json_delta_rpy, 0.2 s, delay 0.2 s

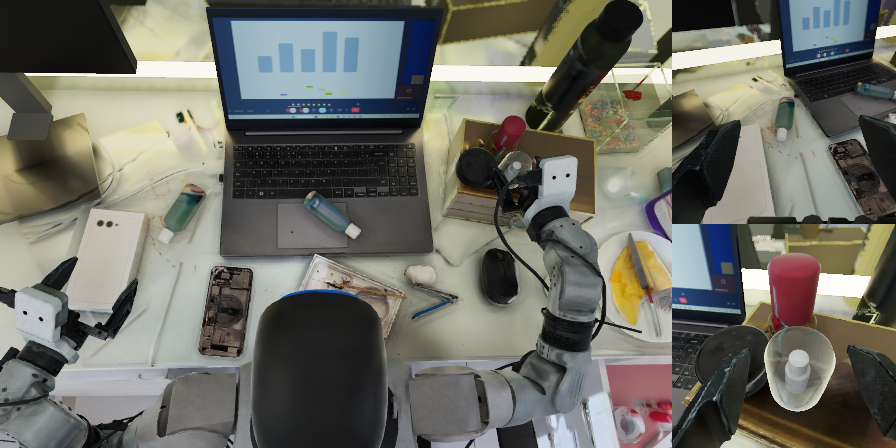R 348 -303 140, 93 17 -33, 17 -99 -1, 67. L 164 285 183, 90 -35 -25, -36 -93 1, 82. Camera -8 10 839, 35 -4 -94, -2 -100 4

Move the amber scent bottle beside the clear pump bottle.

{"right": {"position": {"x": -1.2, "y": -0.3, "z": 20.4}, "rotation": {"roll": -0.5, "pitch": 2.0, "yaw": 0.8}, "grip": 0.82}}
